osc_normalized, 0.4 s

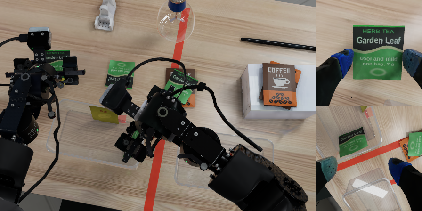R 251 37 130, 14 22 -97, 92 -38 5, 69. L 375 273 69, 59 14 -80, 22 -98 0, 64. Camera 53 -32 911, 30 6 -95, 18 -98 0

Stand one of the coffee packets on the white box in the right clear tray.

[0.261, -0.540, 0.136, 0.285, -0.330, -0.391, -0.47, -0.160, -0.154, 0.292, -0.012, 0.237, -0.125, -0.25]
